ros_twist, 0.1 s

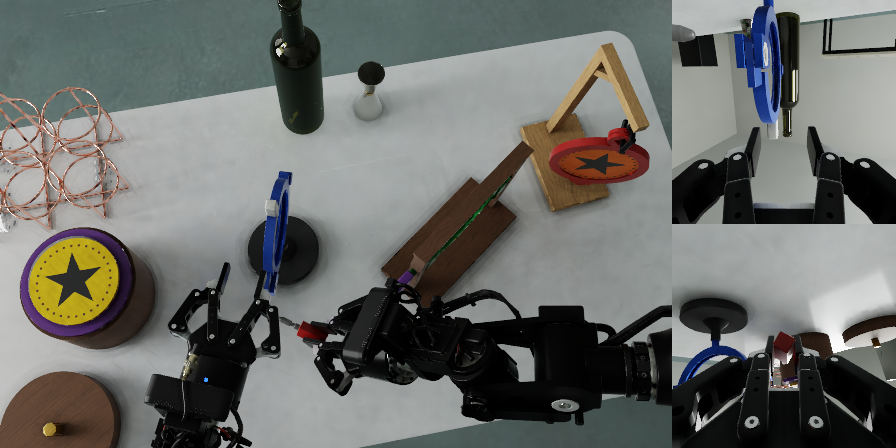R 326 42 112, 31 64 -70, -83 54 12, 21. L 402 123 189, 92 -34 -17, 35 94 1, 44. Camera 202 34 1011, 29 -4 -96, -14 -99 0

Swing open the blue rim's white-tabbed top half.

right_twist: {linear: {x: 0.000, y: 0.000, z: 0.000}, angular: {x: 0.00, y: 0.00, z: 0.00}}
right_gripper: {position: 0.000}
left_twist: {linear: {x: -0.006, y: -0.044, z: -0.030}, angular: {x: 0.26, y: 0.59, z: 0.17}}
left_gripper: {position: 0.046}
